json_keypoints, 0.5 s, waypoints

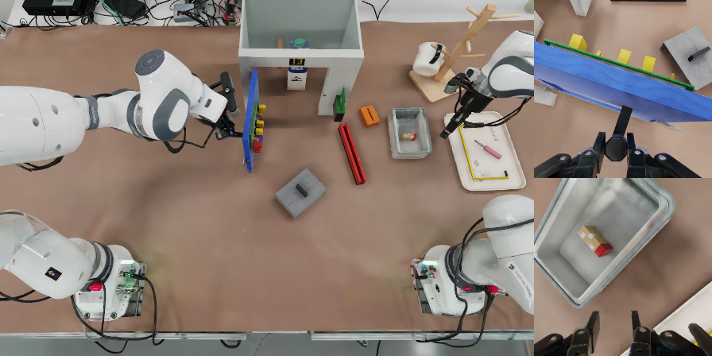R 440 -585 83, -33 21 -92, 64 -66 -38, 34. L 380 139 211, 9 -36 -93, -97 -24 0, 23. Camera -89 21 1043, 35 1 -94, 0 -100 -1
{"right": {"points": [479.3, -610.1, 193.7, 422.7, -566.8, 93.5, 457.6, -602.7, 72.9]}, "left": {"points": [370.0, 182.8, 322.1, 359.8, 134.3, 210.7, 401.1, 144.5, 210.6]}}

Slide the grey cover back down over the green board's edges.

{"right": {"points": [440.6, -379.6, 258.0, 380.9, -363.0, 151.7, 412.7, -405.7, 141.0]}, "left": {"points": [370.0, 182.8, 322.0, 370.8, 137.0, 210.7, 390.2, 141.8, 210.6]}}
